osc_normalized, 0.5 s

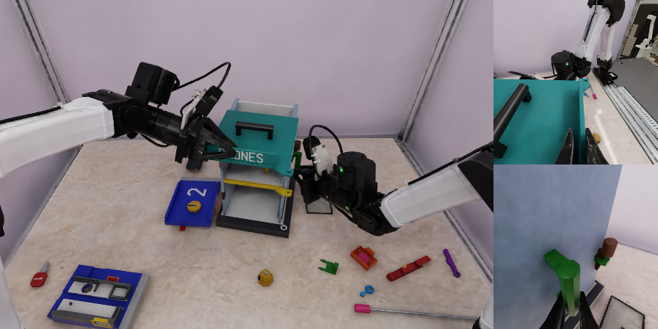R 419 -126 135, 82 51 -26, 53 -85 0, 14. L 306 38 296, -22 -94 -26, -98 21 5, 13. Camera -174 19 664, 76 -2 -65, -2 -100 0

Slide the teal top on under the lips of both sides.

[0.000, 0.000, 0.000, -0.002, -0.002, 0.002, 1.00, 0.197, -0.040, 0.008, 0.001, -0.011, 0.019, 0.73]
